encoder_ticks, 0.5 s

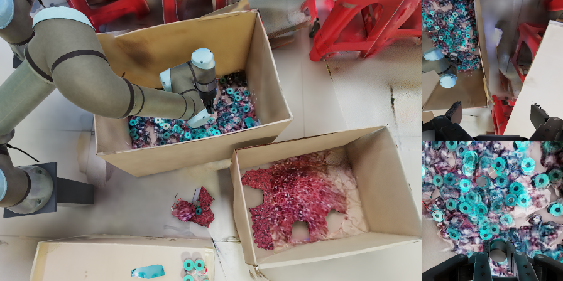R joints 109 -28 85 -146 -104 43, 619 24 177, 6 -22 -97, 40 90 -18, 24. L joints 72 -126 111 -104 -83 -14, 377 318 825, 49 -2 -87, 3 100 0, 88. Camera 571 -405 1304, 3 25 -97, 99 -12 0
3286,1726,3017,386,870,2535,24,2867,612,3311,869,1104,1891,88

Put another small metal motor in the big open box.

3293,1824,2991,310,886,2542,0,2867,612,3311,869,1104,1891,88
